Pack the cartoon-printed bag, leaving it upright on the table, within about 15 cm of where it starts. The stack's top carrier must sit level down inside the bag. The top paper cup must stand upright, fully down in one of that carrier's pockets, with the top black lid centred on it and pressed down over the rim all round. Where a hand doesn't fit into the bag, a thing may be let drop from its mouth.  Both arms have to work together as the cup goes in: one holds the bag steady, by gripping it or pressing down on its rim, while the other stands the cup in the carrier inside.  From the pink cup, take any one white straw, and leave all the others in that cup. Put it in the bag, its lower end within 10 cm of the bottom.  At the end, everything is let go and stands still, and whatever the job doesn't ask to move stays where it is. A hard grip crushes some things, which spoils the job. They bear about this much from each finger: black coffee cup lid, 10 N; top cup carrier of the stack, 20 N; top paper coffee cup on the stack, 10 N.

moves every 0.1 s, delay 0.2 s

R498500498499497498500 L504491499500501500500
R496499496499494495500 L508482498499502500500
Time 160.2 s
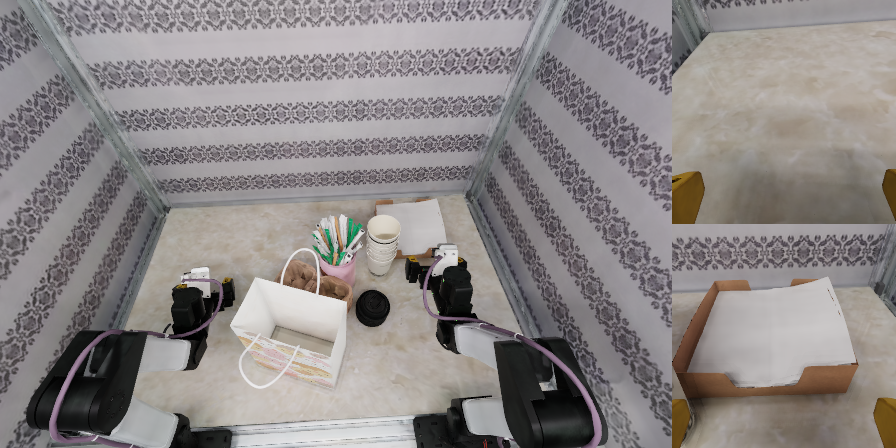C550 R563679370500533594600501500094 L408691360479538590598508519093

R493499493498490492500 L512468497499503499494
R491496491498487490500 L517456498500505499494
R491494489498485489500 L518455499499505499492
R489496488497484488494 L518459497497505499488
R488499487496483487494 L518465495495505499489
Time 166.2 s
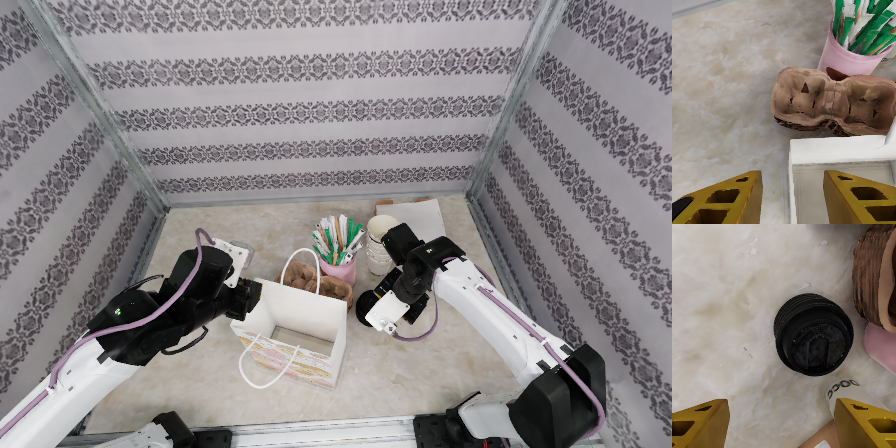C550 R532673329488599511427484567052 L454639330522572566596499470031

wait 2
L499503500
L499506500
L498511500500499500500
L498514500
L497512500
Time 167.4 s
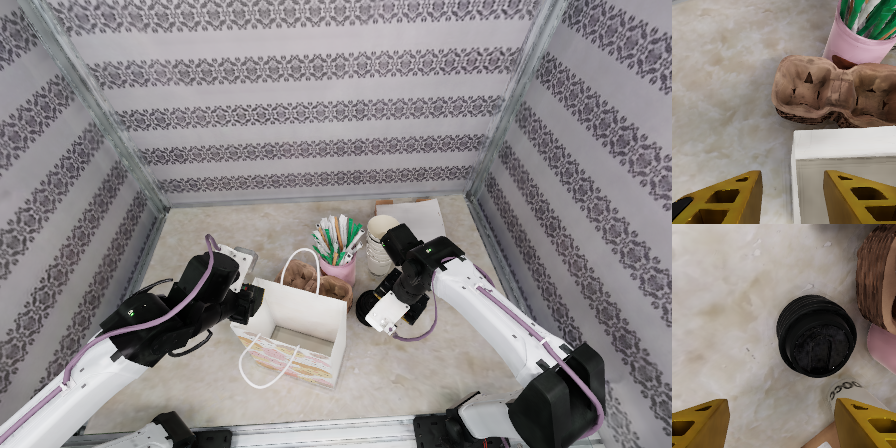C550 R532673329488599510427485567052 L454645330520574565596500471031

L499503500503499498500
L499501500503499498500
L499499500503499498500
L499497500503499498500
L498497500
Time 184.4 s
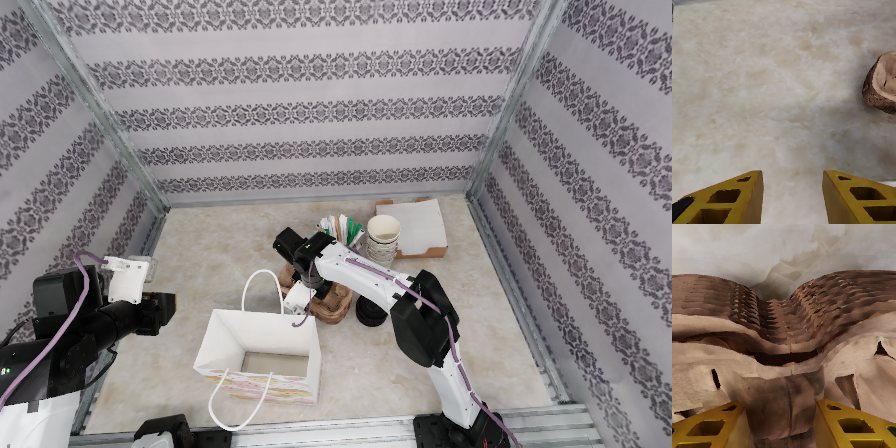C550 R484689352497597525416484551030 L414638321506571570600498493030

R500488496
R501489496
R500489496
R500489496
R500491496
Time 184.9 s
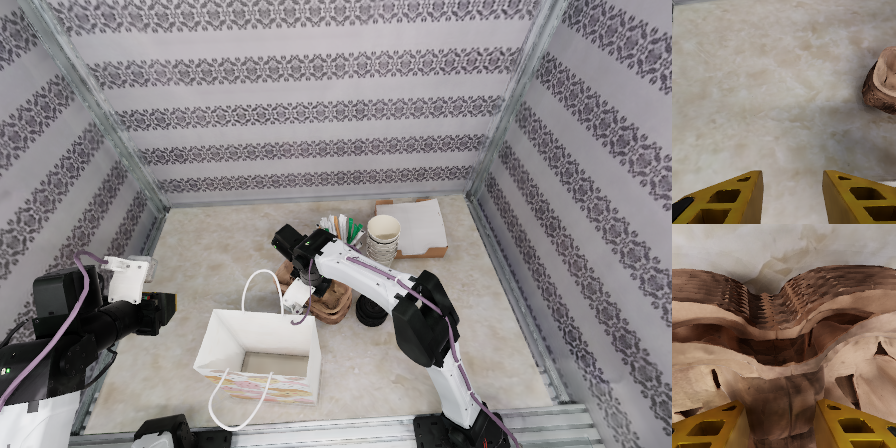C550 R483687352496597526416483551030 L414638321506571570600498493030

R501494497
R502498498
hold
hold
hold
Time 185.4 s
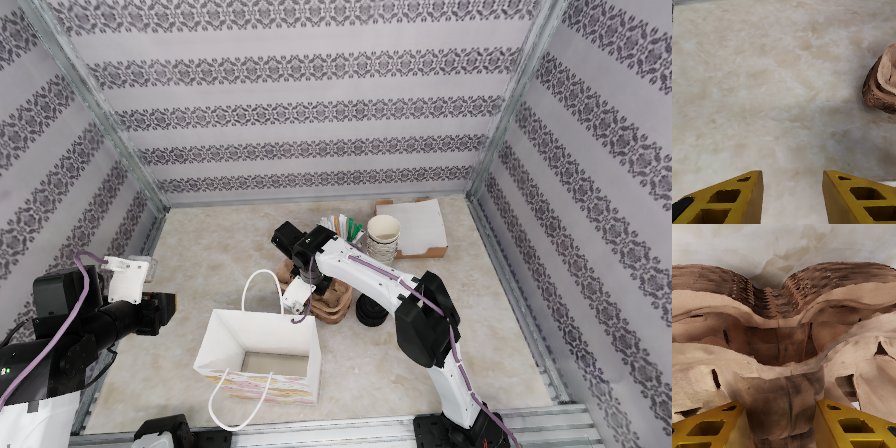C550 R484685352497597525416484551030 L414638321506571570600498493030

hold
R499496498
R498492496499501501500
R498483493498501502500
R498477490497501502500
R503476484493499503500
R509478478490497505500
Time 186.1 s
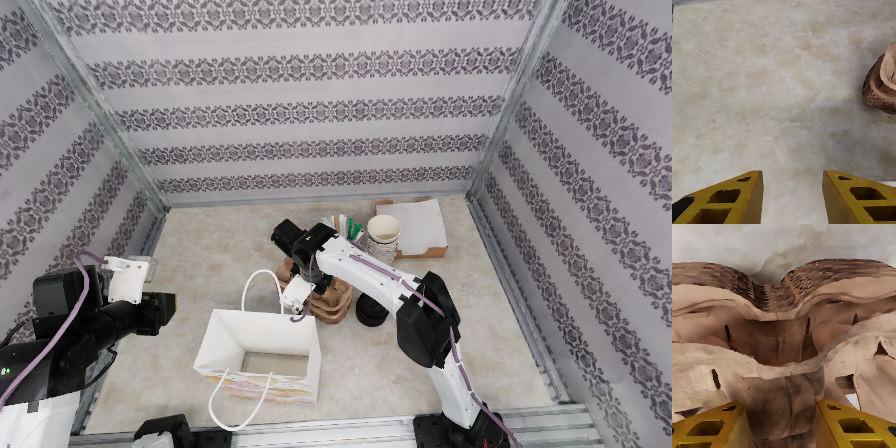C550 R484682352496597526416483552030 L414638321506571570600498493030

R519484473486494506500
R526487471484492507500
R536497470483492506500
R539505468484492504500
R527511473487493502500
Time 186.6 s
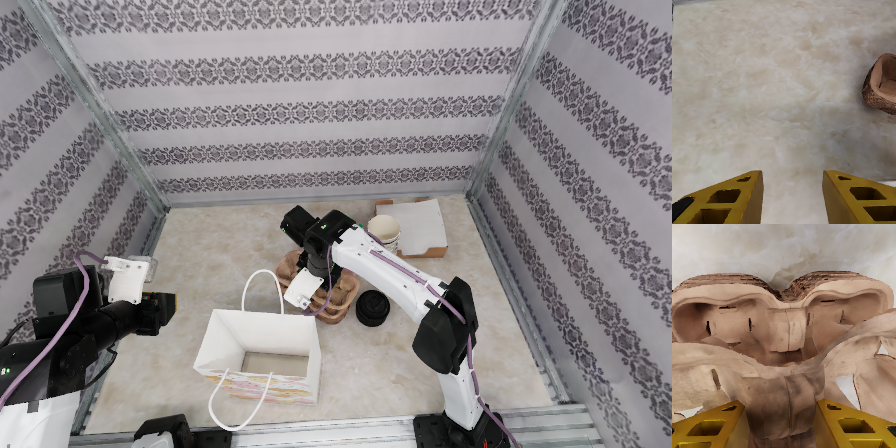C550 R489670346487598518417480551030 L414638321506571570600498493030

R525511474490495502500
R527511475492497502500
R527512478493498502500
R529509482497502502500
R530509482499504501500
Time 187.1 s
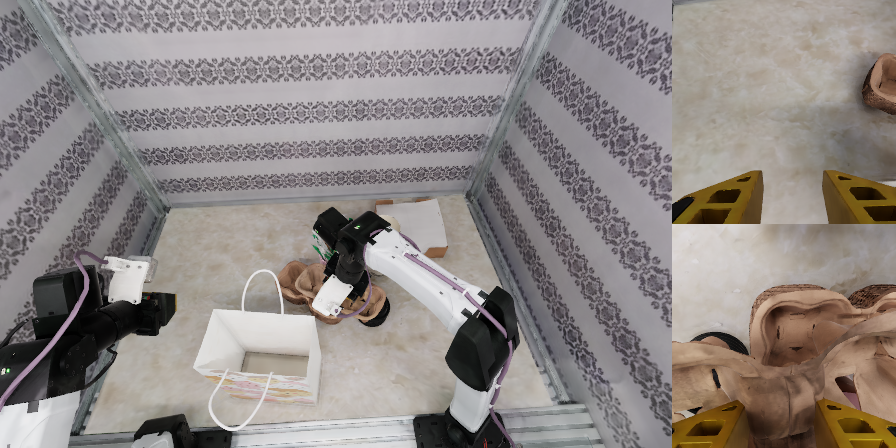C550 R503670337486599506416485552030 L414638321506571570600498493030

R531512482499505500500
R533512487501508499500
R535515491503510498500
R536518493503512497500
R538521497504514495500
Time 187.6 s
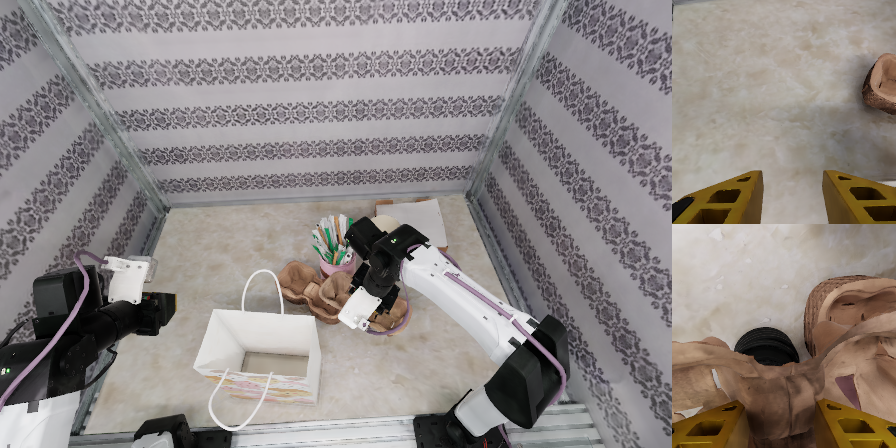C550 R517669329486599507420484557030 L414638321506571570600498493030

R540523501504515494500
R540525503504516494500
R541525505504516494500
R542525505504517493500
R541525505504516493500
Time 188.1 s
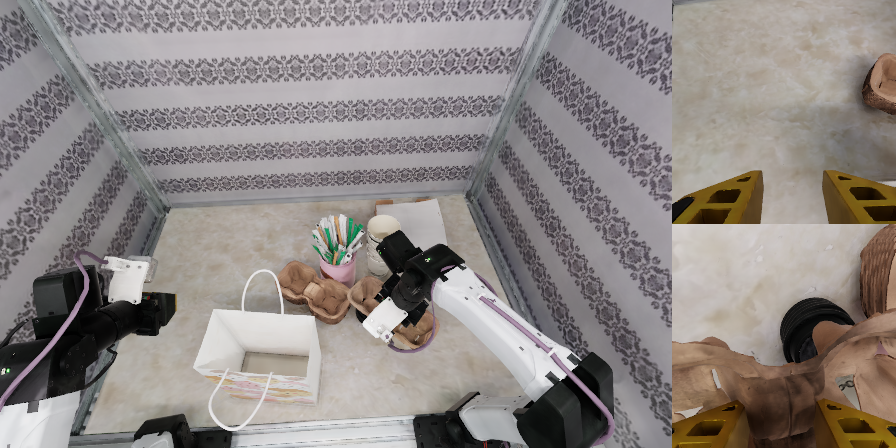C550 R533673326491599513430484570030 L414638321506571570600498493030

R542525504504516493500
R543526504505516493500
R542525504505516493500
R541528505504515493500
R540531506504515493500
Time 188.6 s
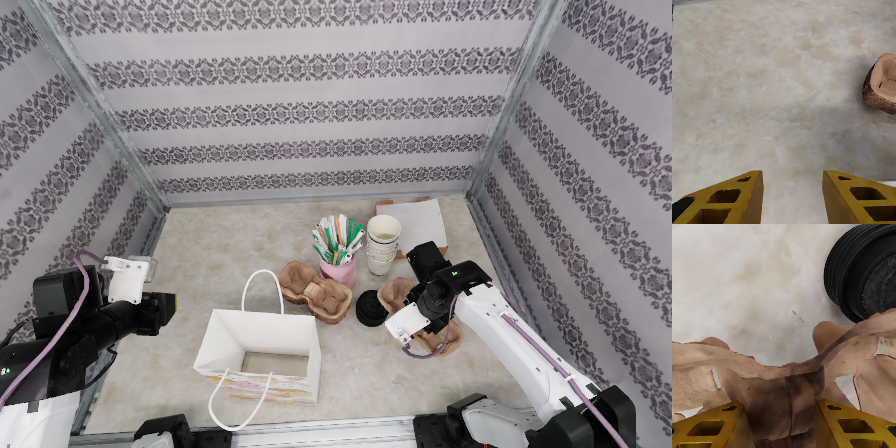C550 R550680326501598519446485583030 L414638321506571570600498493030

R531528505503511494500
R522531506503507495500
R515531508503504496500
R513533507502503497500
R509525506502502497500
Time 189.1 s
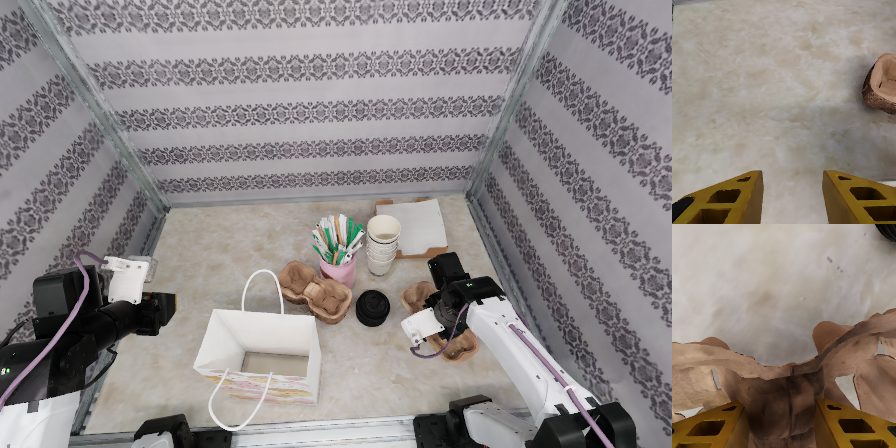C550 R561688326509597521460484590030 L414638321506571570600498493030

R507523506
R505524505
R506526503
R506525502498500498500
R506524502498500498500
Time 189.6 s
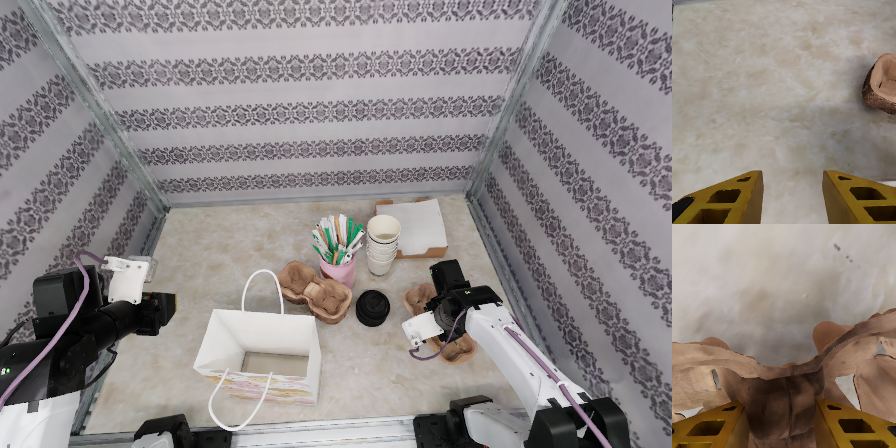C550 R563694327510596524462481591030 L414638321506571570600498493030

R505521501497500498500
R504522500497499498500
R504523499497499498500
R504524498497499498500
R504521497497499498500
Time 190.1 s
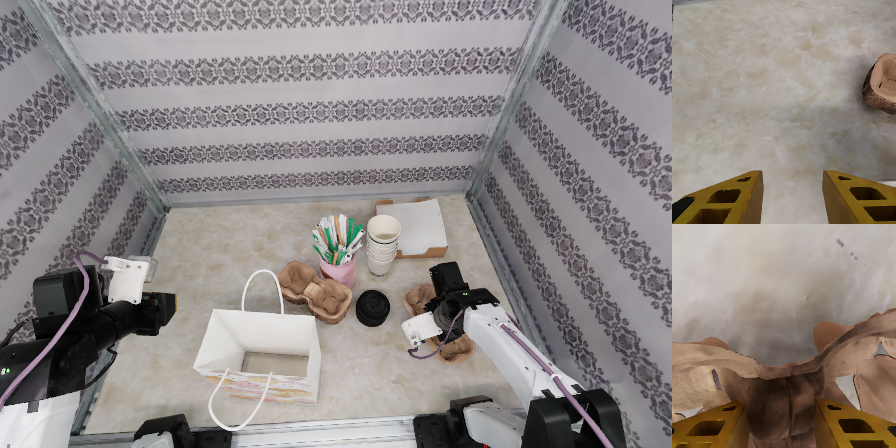C550 R564696329510596525463480591030 L414638321506571570600498493030

R504518498497499498500
R504516498497499498500
R504516497497499498500
R504516496496499498500
R504516496496499498500
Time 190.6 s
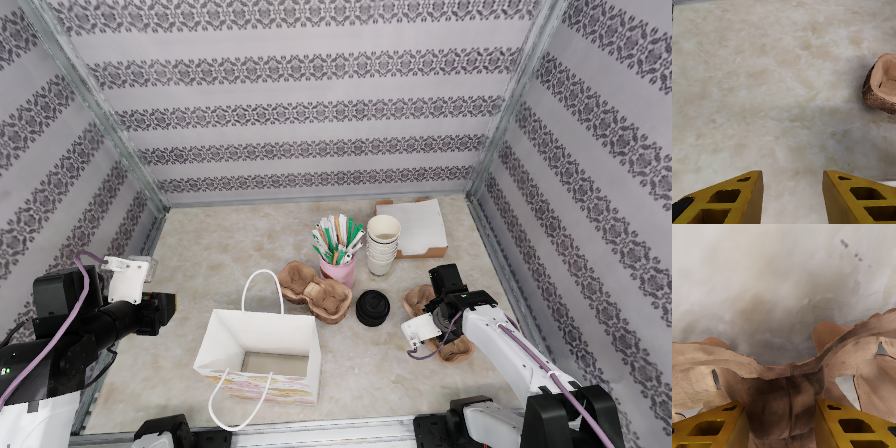C550 R564698329510596526464480591030 L414638321506571570600498493030

R503513497497499498500
R502507499
R502503501
hold
hold
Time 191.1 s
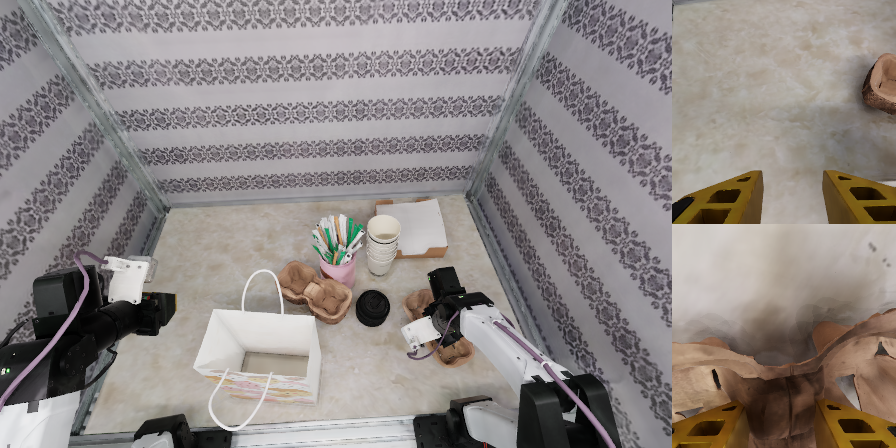C550 R564702328511597523463483591030 L414638321506571570600498493030

hold
hold
hold
R500500499499500500522
R500500499499500500522
R500500499499500500513
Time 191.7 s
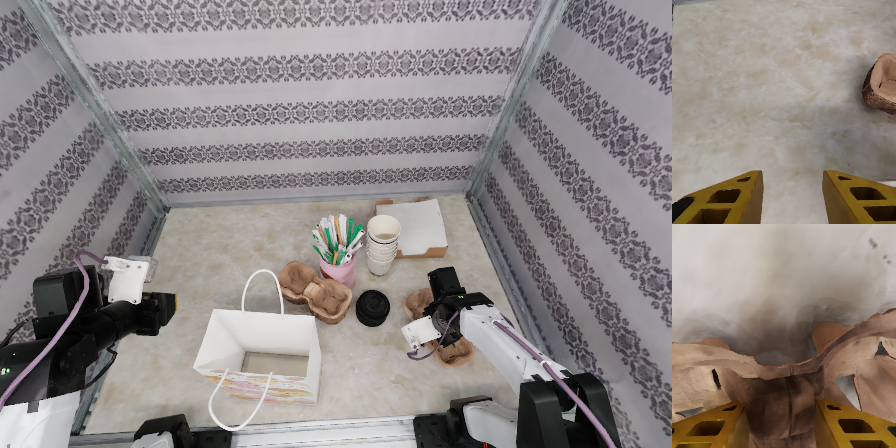C550 R565702328512596523462483591034 L414638321506571570600498493030

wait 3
R500493500
R500487499
R501474497501504501500
R501461496502508502500
R501457497503516504500
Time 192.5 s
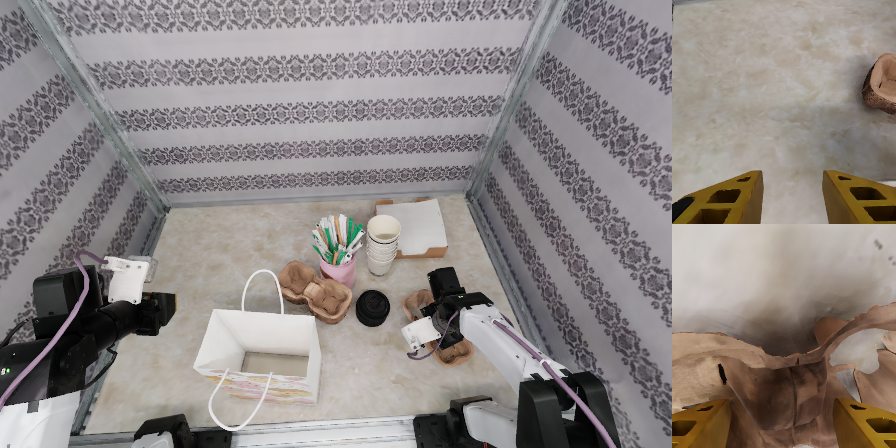C550 R565702328512597522462484591051 L414638321506571570600498493030

R502462495503523506500
R502477492503542511500
R501486491504560515500
R499490494506573518500
R499489498509580520500
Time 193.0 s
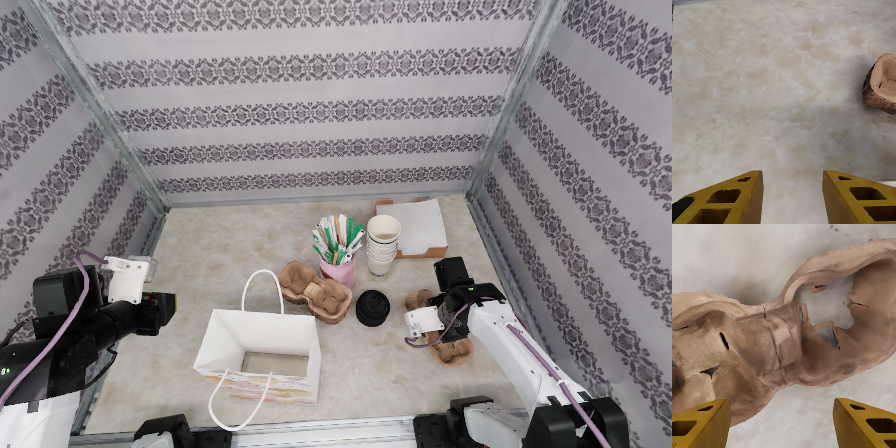C550 R565692327512597522487480597051 L414638321506571570600498493030

R499489501510583520500
R499488502511585520500
R499488503511586521500
R499488504512587521500
R499488504512587521500
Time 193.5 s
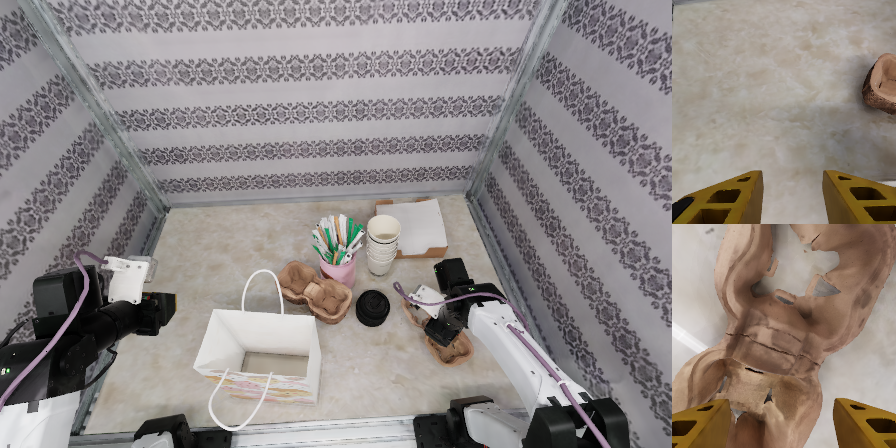C550 R565692326510598517573481566051 L414638321506571570600498493030

R498488505512587521500
R498488505512587521500
R498488505512587521500
R498488505512587521500
R499488505512587521500
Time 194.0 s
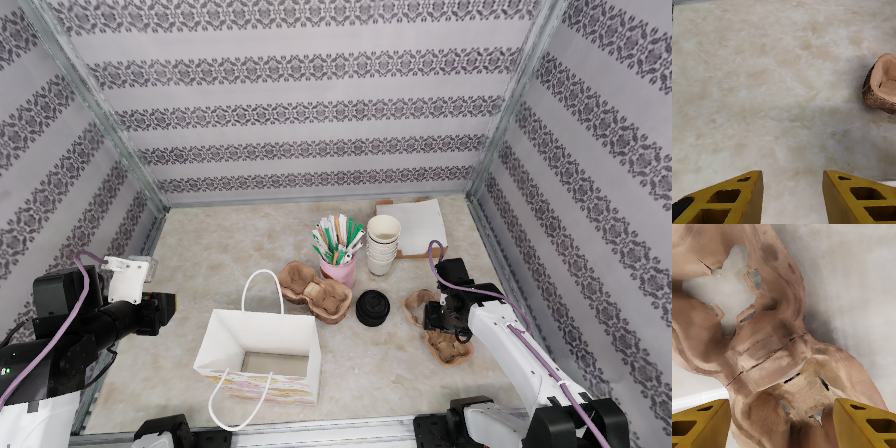C550 R565692326506598518596499472051 L414638321506571570600498493030

R499488504510564515500
R499488504508541510500
R498488504506522506500
R498488504505512503500
R498488504504507502500
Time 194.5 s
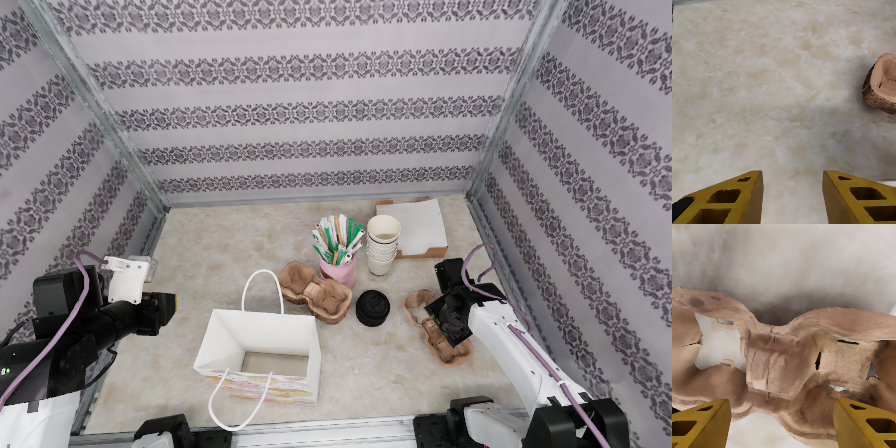C550 R565692327505598521547516413051 L414638321506571570600498493030

R498488504504504502500
R499490503503502501500
R499493501
R499498499
hold
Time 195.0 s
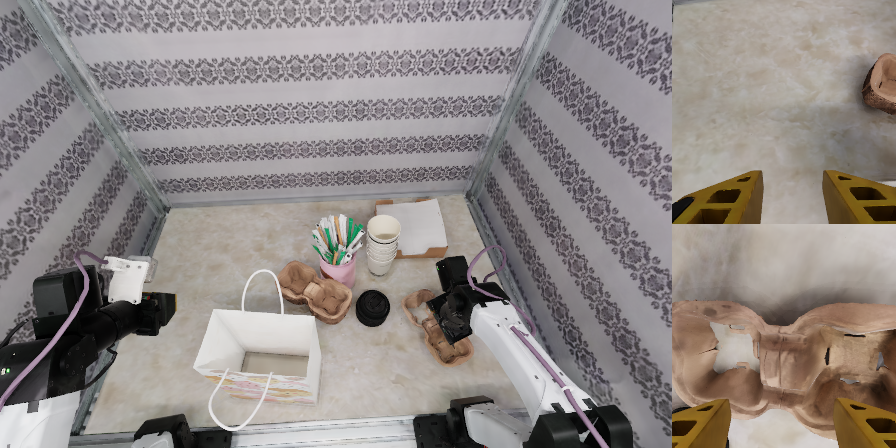C550 R565689328505597525539521410051 L414638321506571570600498493030

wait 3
R499504501
R499508502
R498517503
R497525503
R497526502
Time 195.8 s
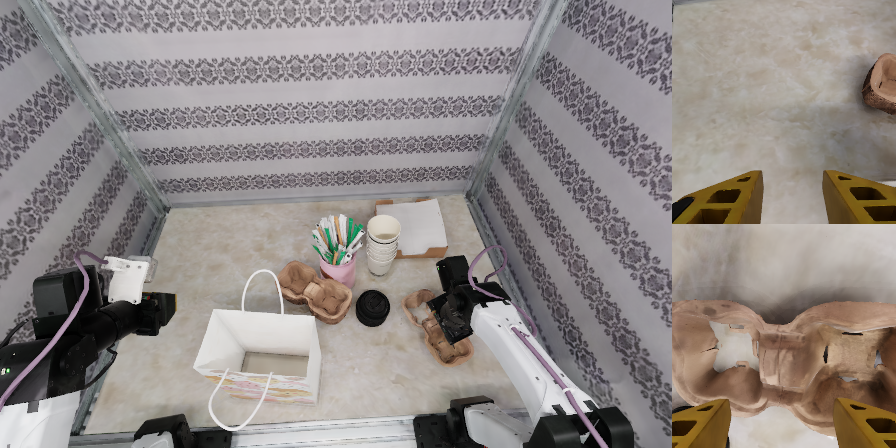C550 R565689328505597524538521410051 L414638321506571570600498493030

R497527502
R497525505
R497524504499499500500
R497523503
R497521502
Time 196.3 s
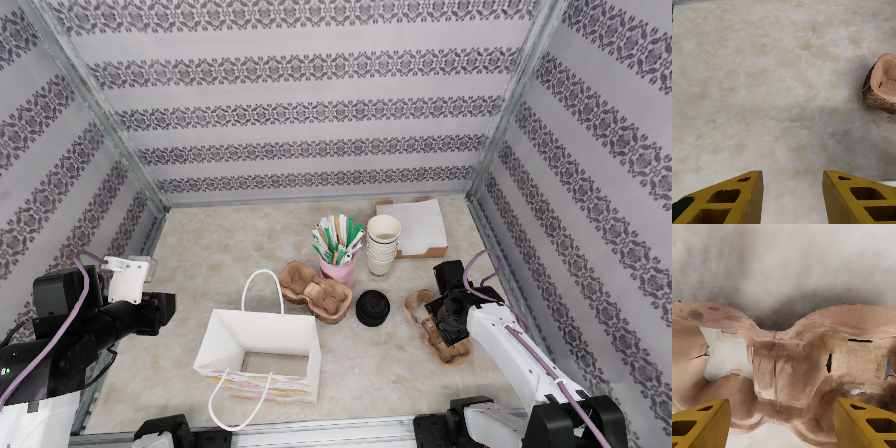C550 R565695328505597524539520410051 L414638321506571570600498493030

R497521501
R497521500
R497521500
R498520500
R498517499
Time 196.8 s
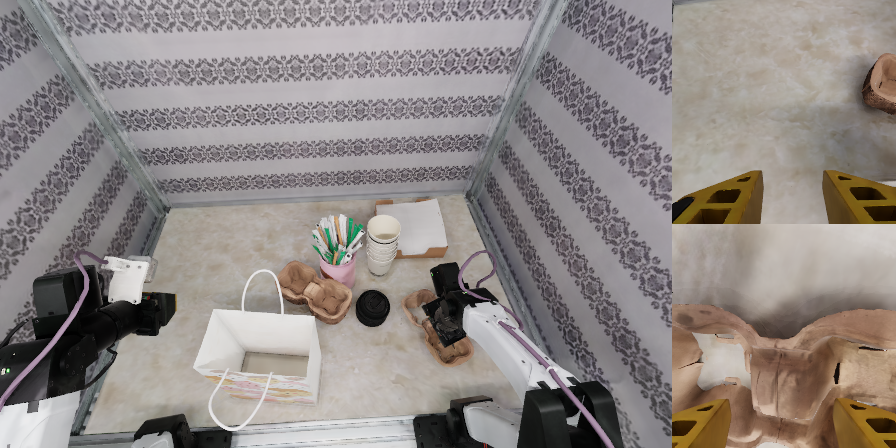C550 R564699329505597524539520410051 L414638321506571570600498493030

R498515499
R498513498
R498513497
R498513496
R499514496
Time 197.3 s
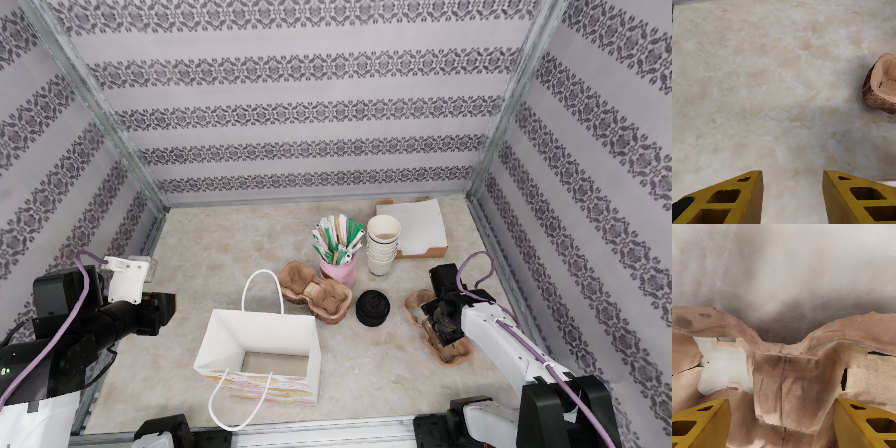C550 R564700330505597525539521410051 L414638321506571570600498493030

R499511497
R500506500
R499501502
R500500501
hold
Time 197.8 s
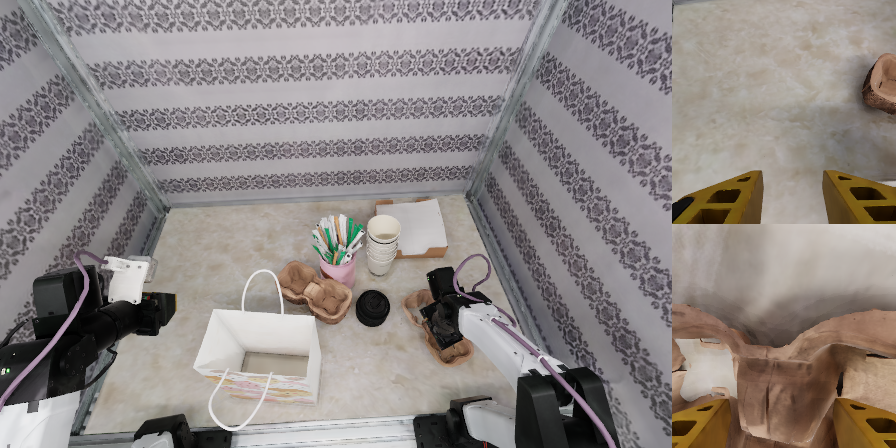C550 R564703329505597523539519410051 L414638321506571570600498493030

hold
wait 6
R500501498500500500495
R500501498500500500495
R500500499500500500494
R500498501501500500494
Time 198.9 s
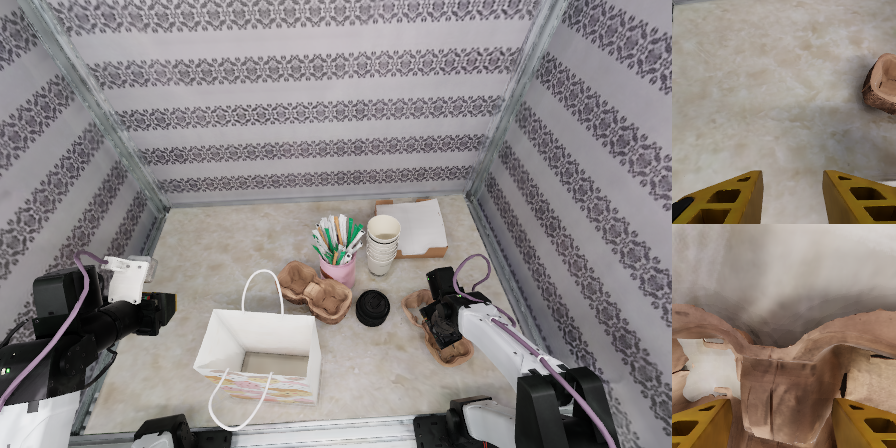C550 R564703329505597523539519410048 L414638321506571570600498493030

R500498502501500500494
R500498502501500500494
R500498502501500500494
R500498502501500500494
R500498502501500500494
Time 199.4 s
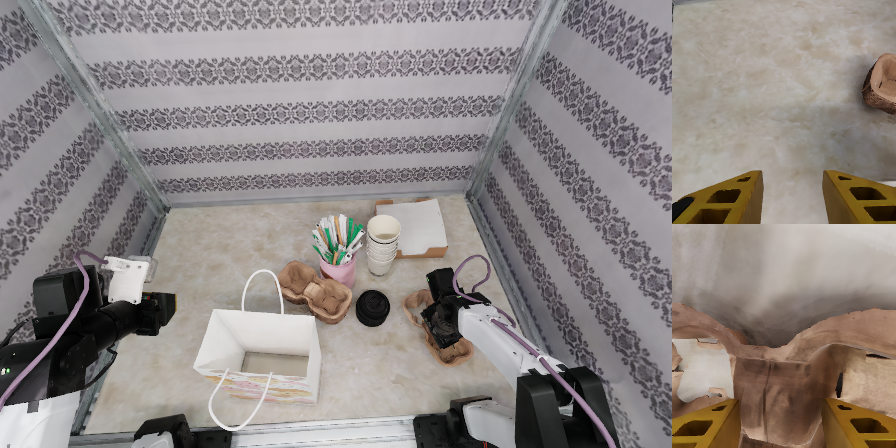C550 R564704329505597523539519410038 L414638321506571570600498493030

R500498502501500500494
R500498502501500500494
R500498502501500500494
R500498501501500500495
R500498501500500500495
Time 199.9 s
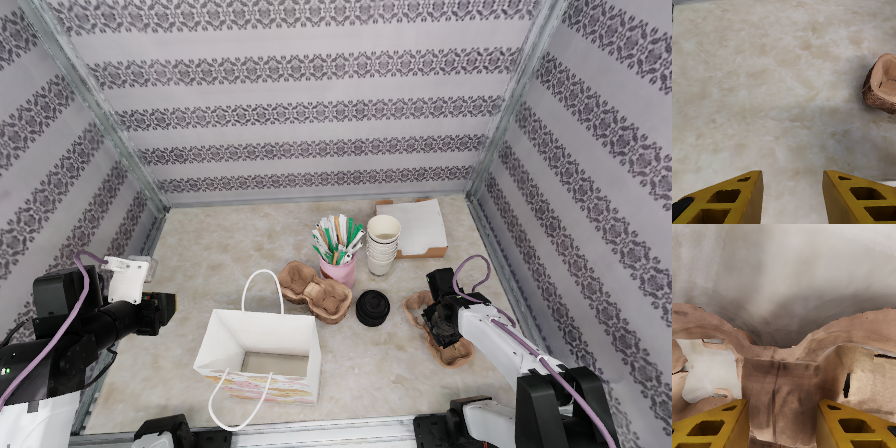C550 R564704329505597523539519410030 L414638321506571570600498493030

R500498501500500500507
R500498501
R500498502
R500498502
R500498502
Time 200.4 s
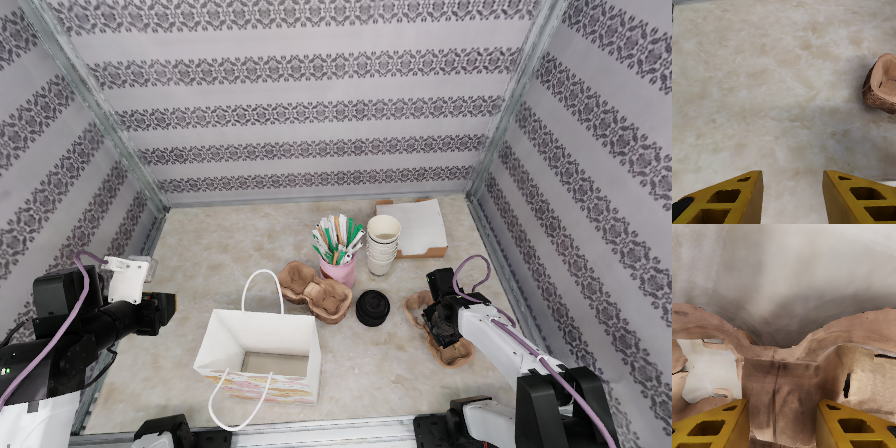C550 R564704329505597523539519410030 L414638321506571570600498493030

R500498503
R500498503
R500499502
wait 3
R500494499
R500488499
R500470499
R500456497
R492446491501498501500
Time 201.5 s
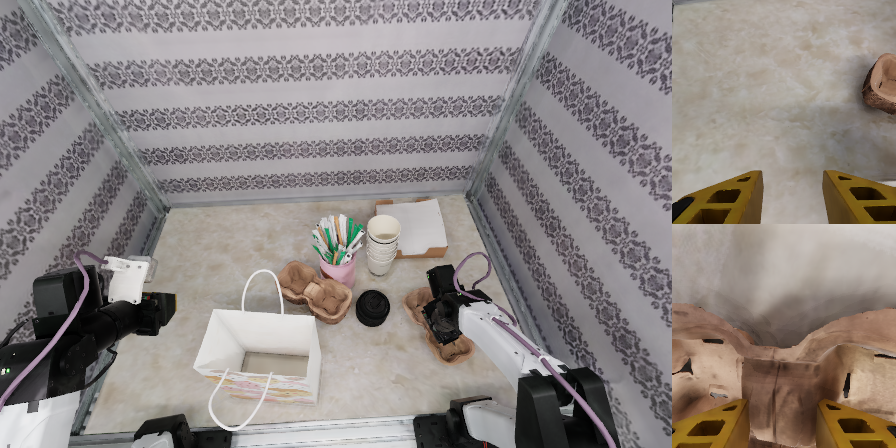C550 R564701331504597524539521410030 L414638321506571570600498493030

R485445484501495501500
R471450475501491502500
R462453472503488503500
R457456471504488503500
R458455473506489503500
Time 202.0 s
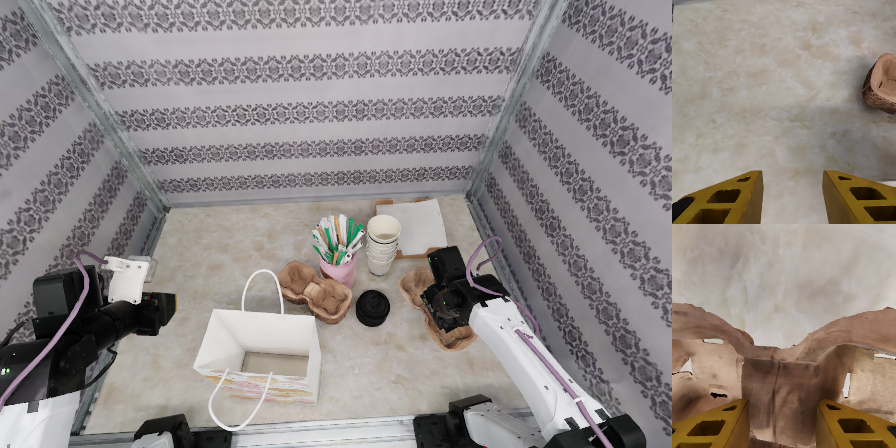C550 R556678331499594534546531417030 L414638321506571570600498493030

R460454476507490502500
R463454479509491502500
R464454481510492502500
R465454483510492502500
R465454485511493502500
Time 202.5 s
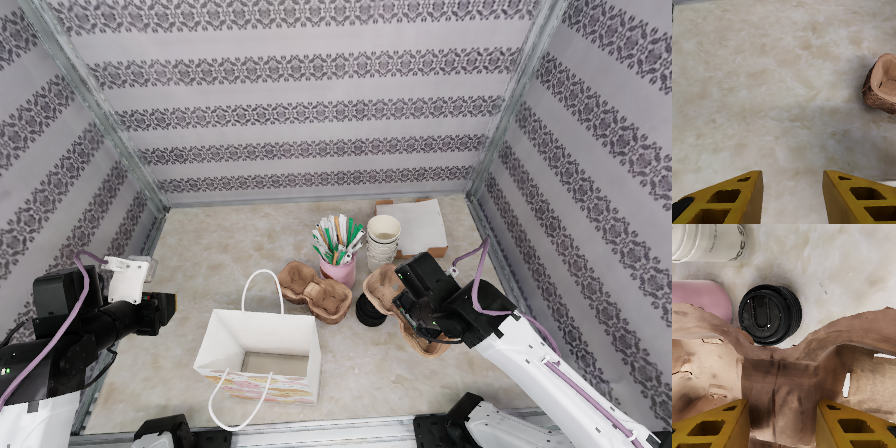C550 R535658322483589543561544434030 L414638321506571570600498493030

R463456488511493501500
R462458490511493500500
R462457491512492500500
R462455492513492500500
R462455492514492500500
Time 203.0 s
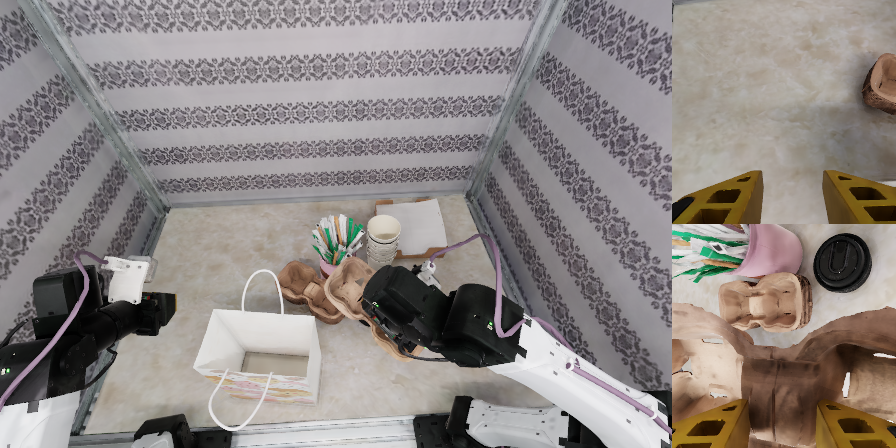C550 R516636314466579551567558454030 L414638321506571570600498493030

R461455492514491500500
R460456493514491500500
R462466495512491498500
R463476496512491496500
R470487498510493494500
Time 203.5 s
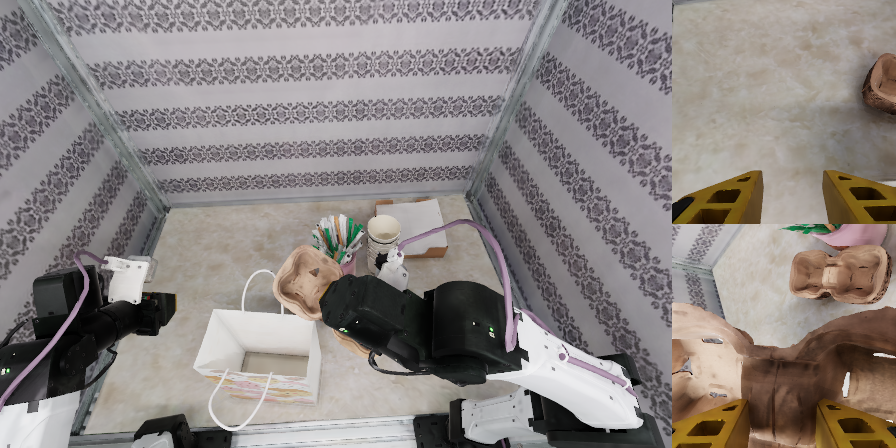C550 R497616307452568555568569474030 L414638321506571570600498493030

R467497498508493492500
R463503498507492490500
R467507499506493490500
R466516499505493488500
R467522500504494487500
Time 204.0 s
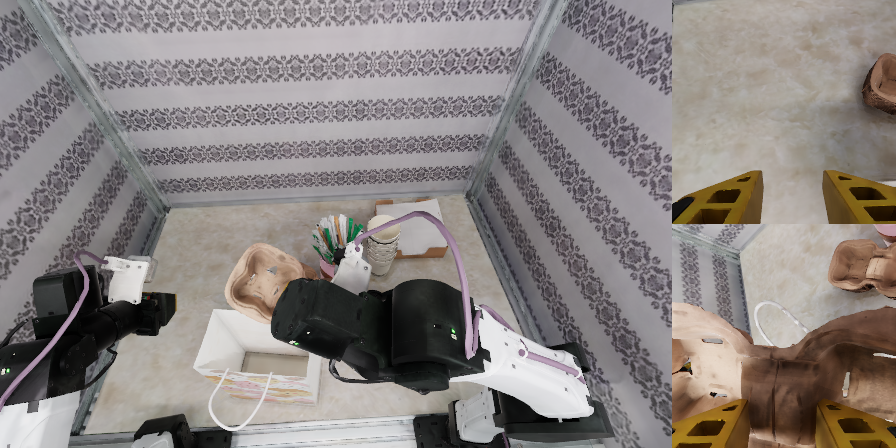C550 R482610305447564555571569487030 L414638321506571570600498493030

R465524500503494487500
R474521500503495489500
R478520500502495490500
R482517499502495491500
R481516499502495492500
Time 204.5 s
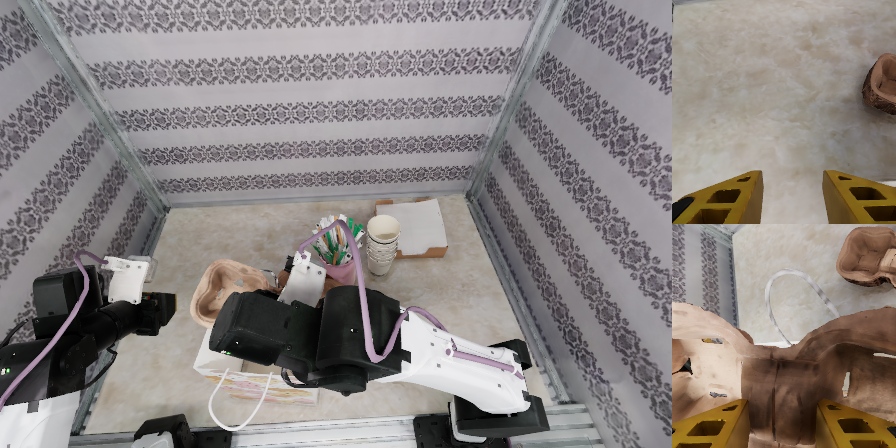C550 R470616304451569553578562492030 L414638321506571570600498493030

R481519498501496491500
R484519497501496491500
R486516497500496493500
R489515497500496493500
R489514497500496493500
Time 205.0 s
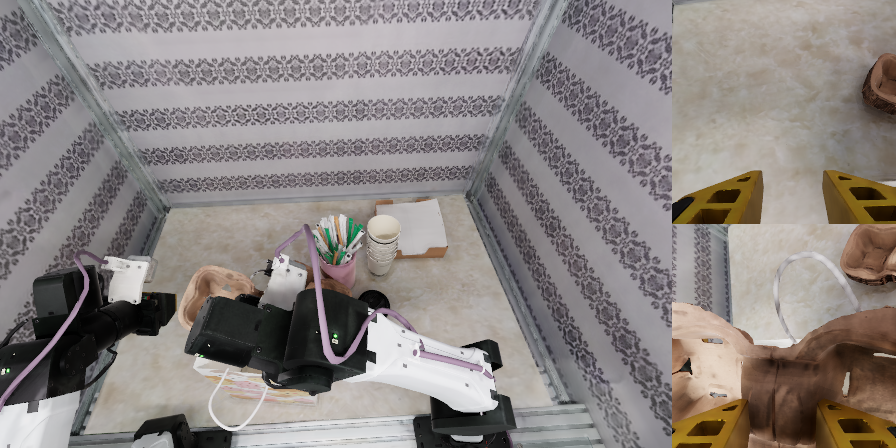C550 R464620304453571553582558495030 L414638321506571570600498493030

R488515497500496493500
R488517497500496492500
R491516496500496493500
R493514496500496494500
R495512496500497495500
